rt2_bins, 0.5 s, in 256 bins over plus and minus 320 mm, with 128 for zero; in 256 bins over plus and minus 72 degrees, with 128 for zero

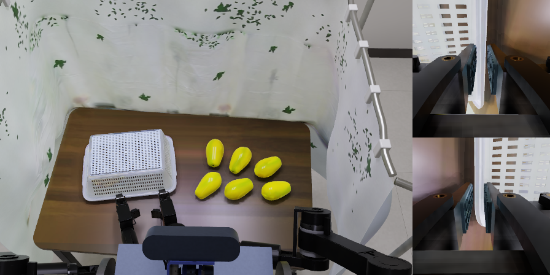R 456 143 33, 80 25 -55, 55 9 83, 12. L 434 295 33, 78 32 -54, -55 -8 -83, 12. Camera -182 -27 1434, 53 1 -85, 2 -100 0

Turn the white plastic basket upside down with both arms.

0 128 128 127 128 127 129 183 128 128 127 128 127 129 183
